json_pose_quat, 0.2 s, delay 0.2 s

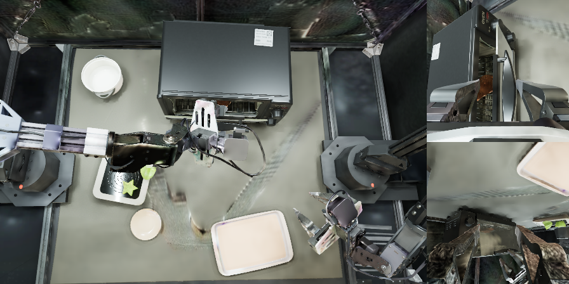R -105 -269 132, 58 50 -64, -65 76 0, 55. L 95 -58 197, 48 -55 -68, -81 2 -58, 55. Camera -123 -2 870, 24 -4 -97, -1 -100 4
{"right": {"position": [-0.105, -0.269, 0.132], "rotation": [0.396, -0.313, 0.851, 0.146], "gripper": 0.055}, "left": {"position": [0.095, -0.058, 0.197], "rotation": [0.015, -0.576, 0.715, -0.397], "gripper": 0.055}}

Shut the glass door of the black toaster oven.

{"right": {"rotation": [0.395, -0.313, 0.851, 0.147]}, "left": {"position": [0.144, -0.059, 0.209], "rotation": [0.008, -0.557, 0.716, -0.421]}}
